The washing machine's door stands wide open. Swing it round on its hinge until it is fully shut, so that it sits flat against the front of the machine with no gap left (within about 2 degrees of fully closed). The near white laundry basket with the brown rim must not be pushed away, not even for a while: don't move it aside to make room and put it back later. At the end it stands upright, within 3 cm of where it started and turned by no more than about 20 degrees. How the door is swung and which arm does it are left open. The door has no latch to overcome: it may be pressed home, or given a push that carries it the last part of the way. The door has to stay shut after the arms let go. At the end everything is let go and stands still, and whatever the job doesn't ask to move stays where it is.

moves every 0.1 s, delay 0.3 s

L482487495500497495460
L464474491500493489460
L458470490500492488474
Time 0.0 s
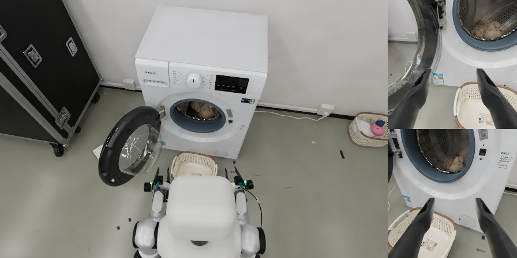C557 R548765362479506598598498521041e552757279 L468768364504508600600501496042e464753280

L458470491500493488494e481497493
L458470494501492489500e479496498
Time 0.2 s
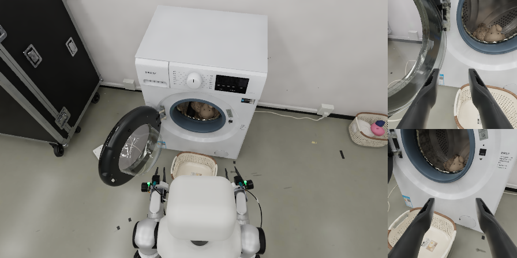C557 R548765362479506598598498521041e552757279 L460762362499508600600493501007e463753279

L458469496501492489500
L458468499501492488500
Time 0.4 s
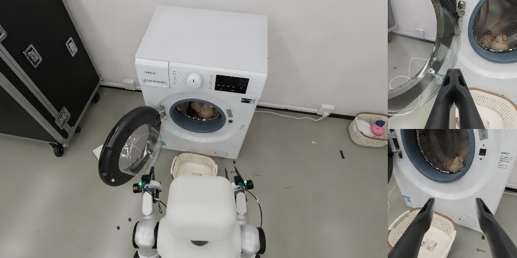C557 R548765362479506598598498521041e552757279 L451756361495509599598483507000e459752277

L457468501501492489500
L458467504501493489500
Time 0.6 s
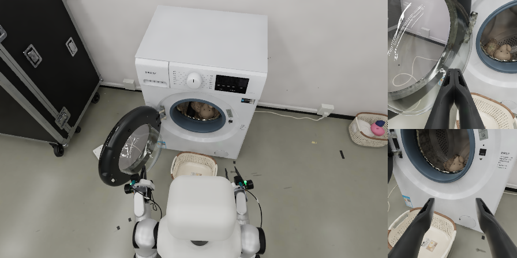C557 R548765362479506598598498521041e552757279 L444751360491510599597477511000e456752277

L458467505501492488500
L458467507501492488500
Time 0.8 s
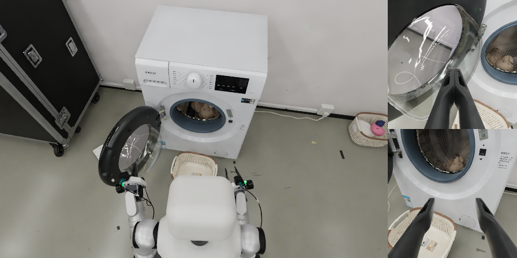C557 R548765362479506598598498521041e552757279 L433743360485511598592466518000e452751281

L458467509501492488500
L459467512501492488500
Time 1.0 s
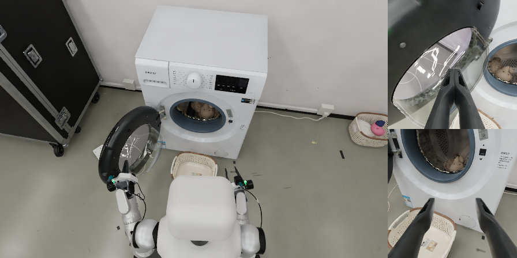C557 R548765362479506598598498521041e552757279 L426738361482513597589460522000e449749284

L459467513501492488500
L460467515501492488500
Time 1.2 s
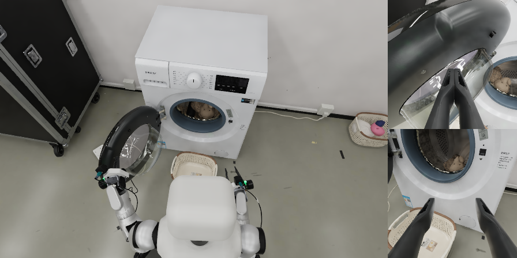C557 R548765362479506598598498521041e552757279 L415730364476516596582450529000e443745291

L460468516501493488500
L461468518501493488500
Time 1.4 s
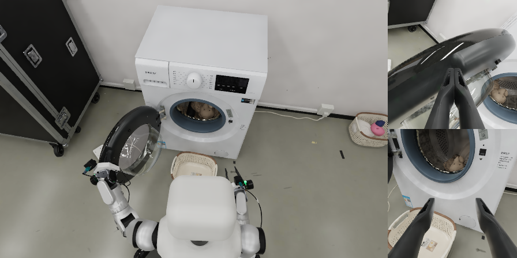C557 R548765362479506598598498521041e552757279 L406723367472518594575443533000e439739298

L463468519501493488500
L479479511502495493500
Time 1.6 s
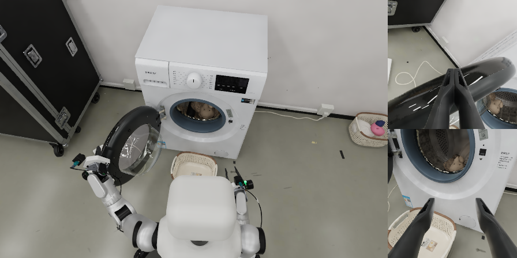C557 R548765362479506598598498521041e552757279 L398717371468521592567436538000e435731304

L494491502
L500499501
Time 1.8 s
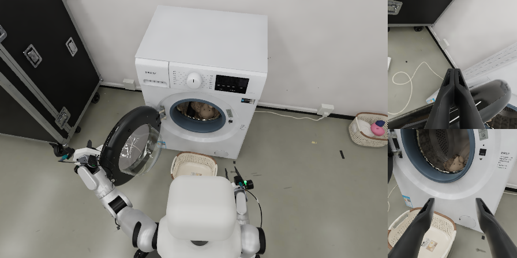C557 R548765362479506598598498521041e552757279 L392713374466524591561432541000e433724308

L500499501
hold
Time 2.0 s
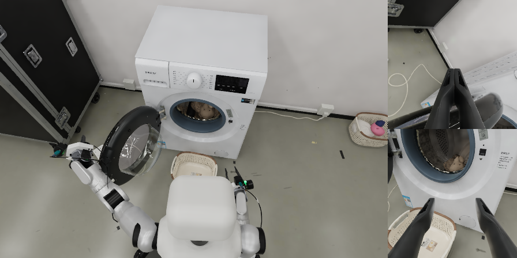C557 R548765362479506598598498521041e552757279 L389709376465524590557429541000e431717311

hold
hold
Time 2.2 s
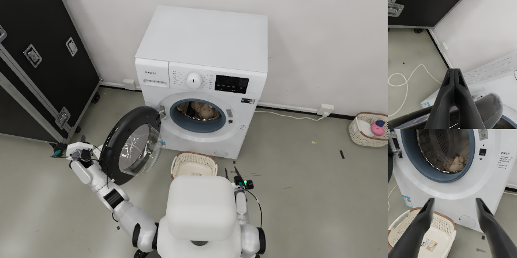C557 R548765362479506598598498521041e552757279 L389709376465524590557429541000e432717311

L501507501498502500500e500500500
L504525503494507498500e500500500
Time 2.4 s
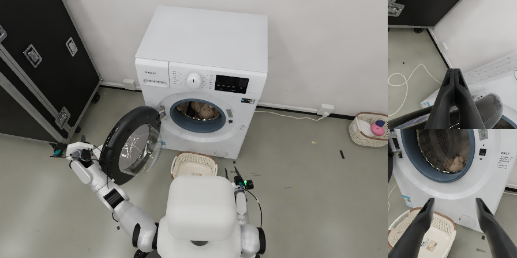C557 R548765362479506598598498521041e552757279 L389709376465524590557429541000e432717311

L509546504489513494500e500500499
L515559502486516491500e500501499
L518559497487516491500e500501499
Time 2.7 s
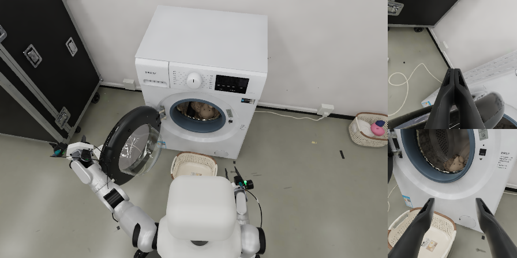C557 R548765362479506598598498521041e552757279 L389712376467526591558430541000e432717311

L518549494490514492500e500502499
L513532494494509494500e500501499
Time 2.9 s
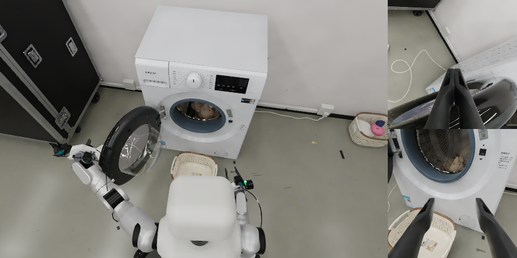C557 R548765362479506598598498521041e552757279 L392723377479536591559431541000e431717311

L505512497498503497500e500501500
L501503499
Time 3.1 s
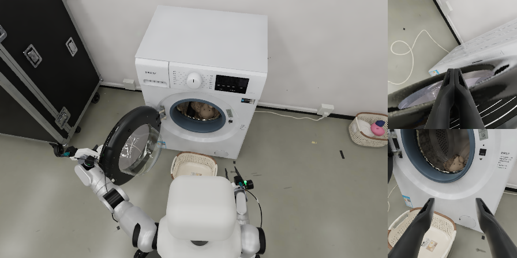C557 R548765362479506598598498521041e552757279 L397737376495546588560431540000e431717311

hold
hold
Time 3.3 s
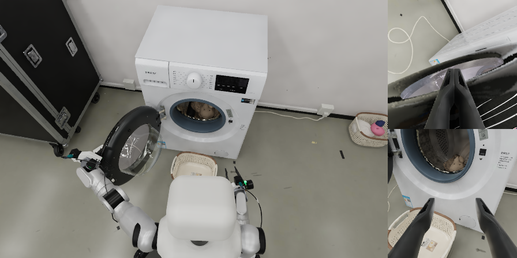C557 R548765362479506598598498521041e552757279 L397739375498548588560430540000e431717311

hold
L501500500500502501500e500500500
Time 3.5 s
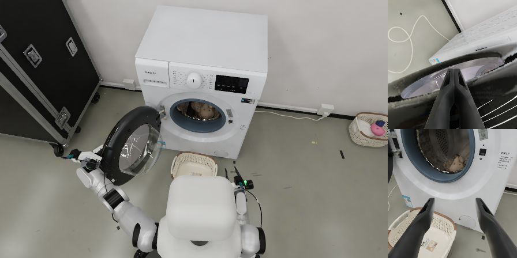C557 R548765362479506598598498521041e552757279 L398740375498548588559430540000e431717311

L504498500501505503500e500503498
L508495499502509505500e500508496
L514495498503514508500e499512493
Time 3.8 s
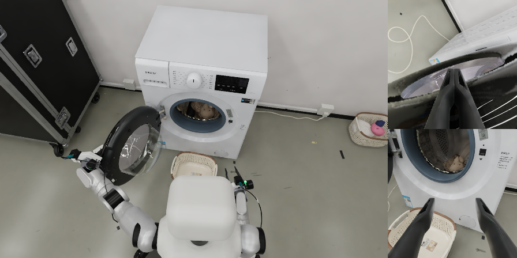C557 R548765362479506598598498521041e552757279 L398740375498548588560430539000e431718311

L522495498504519510500e499513491
L529498496503524513500e499514489
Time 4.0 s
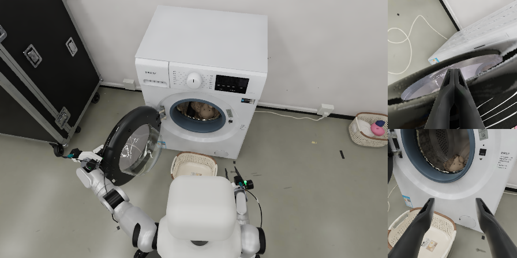C557 R548765362479506598598498521041e552757279 L399738375503546589565432533000e431719310

L536501493502528514500e499515488
L543505489501531513500e500515486
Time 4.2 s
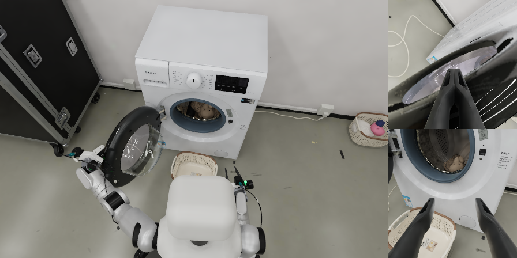C557 R548765362479506598598498521041e552757279 L404737374512543589574436521000e431722308

L549509484501533512500e500516484
L552513479500534512500e500515482
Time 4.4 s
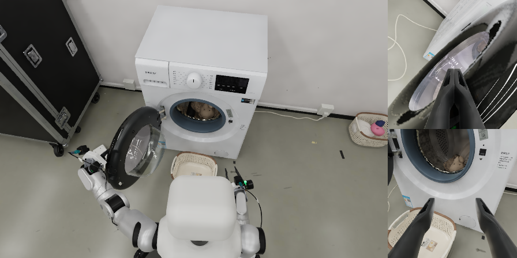C557 R548765362479506598598498521041e552757279 L409736373523542588581442507000e431724306

L551516474499533511500e500513482
L547516471499532509500e500511483
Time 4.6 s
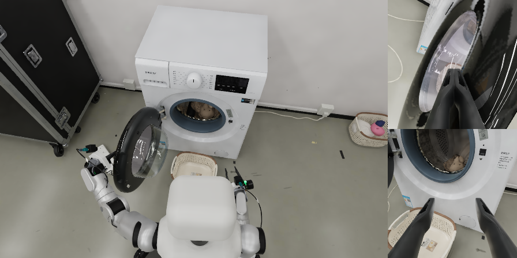C557 R548765362479506598598498521041e552757279 L419737370539544581585450486000e431727303

L541515471499529506500e500509485
L534513474500524504500e500507487
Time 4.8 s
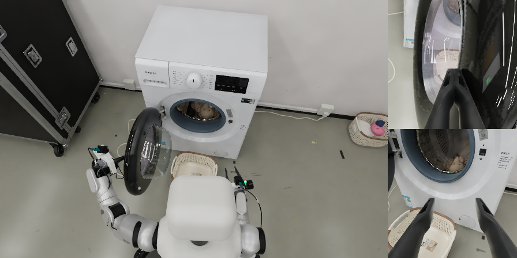C557 R548765362479506598598498521041e552757279 L433740364558549566581459459000e431730299

L525510479500517503500e500505490
L514506487499510501500e500503494
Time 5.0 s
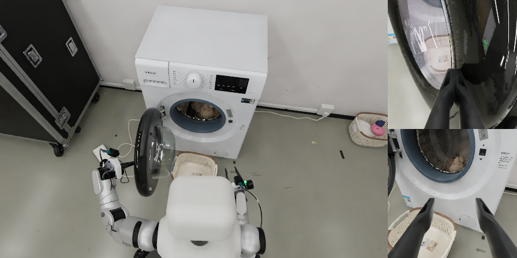C557 R548765362479506598598498521041e552757279 L442743357568552551572463441000e430732296

L505502495499504500500e500501498
hold
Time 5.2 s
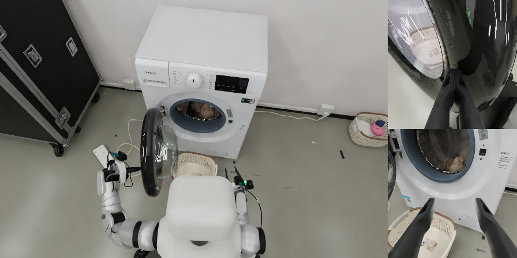C557 R548765362479506598598498521041e552757279 L446745353573553544566465434000e430733294

hold
hold
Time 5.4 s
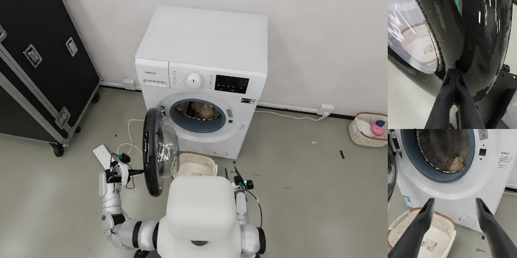C557 R548765362479506598598498521041e552757279 L448746351575554539562465430000e430734293

hold
L503500502500500498500e501501501
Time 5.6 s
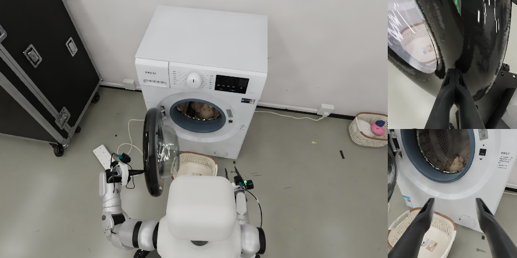C557 R548765362479506598598498521041e552757279 L448746351575554539562464430000e430734293

L511500506499499493500e503503504
L522498511497497487500e507505508
L533496517495496482500e510506512
L541494521493495479500e513506516
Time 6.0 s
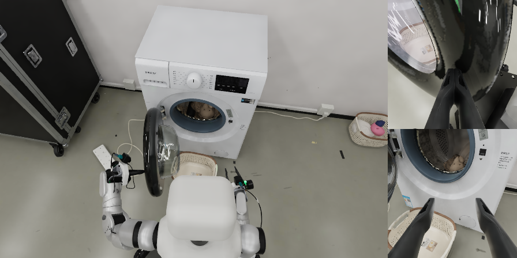C557 R548765362479506598598498521041e552757279 L450746352577551539561461431000e431734294

L547493524491494478500e516506519
L552494527489494478500e519505522
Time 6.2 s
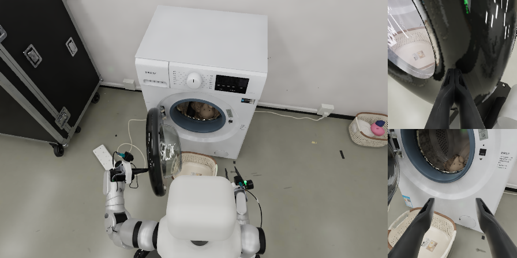C557 R548765362479506598598498521041e552757279 L457746355582542540557450435000e433736296

L555495527487493480500e521503524
L557496526486492485500e522501524
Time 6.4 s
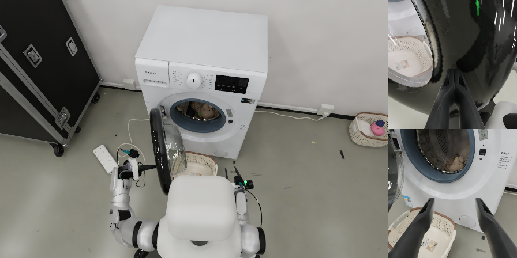C557 R548765362479506598598498521041e552757279 L467745360586532541551436442000e437737299

L557499523486492490500e524498524
L556501519488493495500e524496523
